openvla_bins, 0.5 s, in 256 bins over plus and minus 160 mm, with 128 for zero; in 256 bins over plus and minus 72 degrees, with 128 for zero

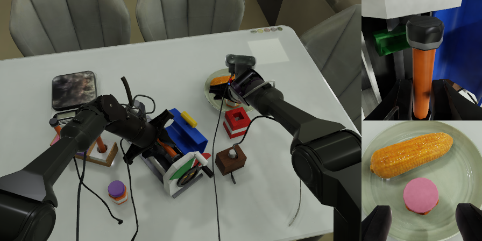R 162 -78 865, 9 -1 100, 99 10 -8, 60. L -39 66 746, 58 39 72, 66 -74 -13, 15. Camera 743, 0 -58 -82

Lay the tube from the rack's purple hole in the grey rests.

128 128 128 128 128 128 158 128 134 136 128 128 128 0
